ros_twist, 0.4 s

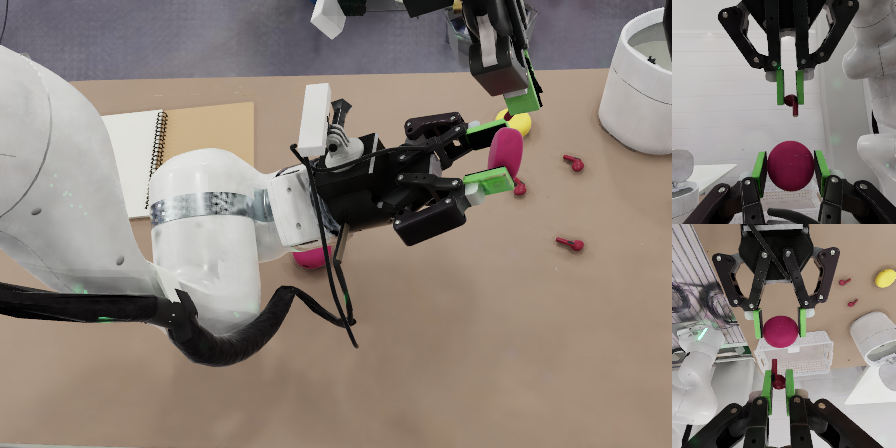R 403 -73 332, -4 -37 -93, 99 -10 -1, 16. L 407 -66 255, -7 -90 44, -100 9 1, 49. Camera -12 18 694, 61 10 -78, 7 -99 -8

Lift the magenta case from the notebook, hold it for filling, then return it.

right_twist: {linear: {x: 0.005, y: -0.002, z: 0.000}, angular: {x: -0.01, y: -0.01, z: -0.01}}
right_gripper: {position: 0.000}
left_twist: {linear: {x: -0.015, y: -0.026, z: 0.007}, angular: {x: -0.08, y: 0.00, z: -0.04}}
left_gripper: {position: 0.009}
